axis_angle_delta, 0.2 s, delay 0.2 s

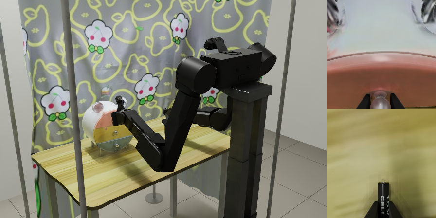R 542 -131 13, 43 -9 -90, -22 -98 0, 9. L 513 249 209, 92 -14 -36, -15 -99 -1, 17. Camera -940 1160 878, 72 -61 -34, -65 -76 0

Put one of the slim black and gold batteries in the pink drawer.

right position: 0.0 -0.6 1.9; rotation: -0.49 0.83 -0.27 0.8; gripper: 0.1
left position: -3.2 0.4 0.0; rotation: -0.19 -0.88 0.44 0.1; gripper: 0.7
